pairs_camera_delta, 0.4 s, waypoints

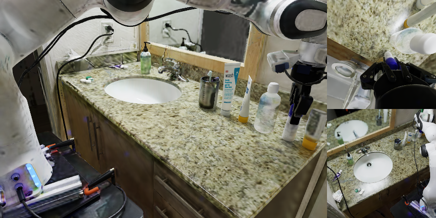R 388 26 664, -1 90 43, 32 -40 86, 36. Camera 377, 2 -90 -43

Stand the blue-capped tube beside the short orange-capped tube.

position x=-5 y=+4 z=+3 rotation rx=-0.2 ry=+1.6 rz=+1.3 grip=+19
